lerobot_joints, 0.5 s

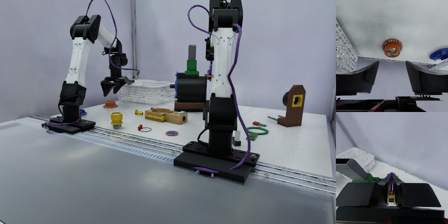R joints 22 111 83 25 -6 -1, 550 -60 268, 88 47 -4, 47 -88 0, 8. L joints 14 114 89 -64 0 95, 358 434 78, 1 1 -100, -99 -16 -2, 86. Camera -598 -497 284, 83 50 -23, 51 -86 0
{"right_j1.pos": 21.7, "right_j2.pos": 110.5, "right_j3.pos": 83.1, "right_j4.pos": 25.3, "right_j5.pos": -6.2, "right_j6.pos": -0.5, "right_grip.pos": 9, "left_j1.pos": 14.0, "left_j2.pos": 113.6, "left_j3.pos": 88.7, "left_j4.pos": -64.4, "left_j5.pos": 0.0, "left_j6.pos": 95.3, "left_grip.pos": 99}

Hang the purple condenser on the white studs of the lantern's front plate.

{"right_j1.pos": 21.7, "right_j2.pos": 112.3, "right_j3.pos": 80.6, "right_j4.pos": 29.4, "right_j5.pos": -6.2, "right_j6.pos": -0.2, "right_grip.pos": 0, "left_j1.pos": 14.0, "left_j2.pos": 113.6, "left_j3.pos": 88.7, "left_j4.pos": -64.4, "left_j5.pos": 0.0, "left_j6.pos": 95.3, "left_grip.pos": 100}
